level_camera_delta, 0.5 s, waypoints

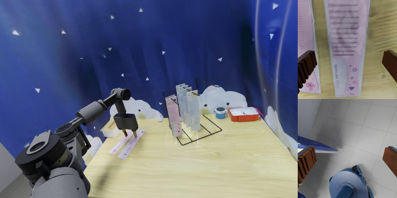R 424 179 -336, 45 83 33, 13 30 -94, 68. L -249 537 717, 0 100 0, 90 0 -44, 68. Base. Head 56 32. Camera 596, -10 40 91, 97 24 0

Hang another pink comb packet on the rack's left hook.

R500500500500500500500 L498543502500501500501 B500500500 E500500
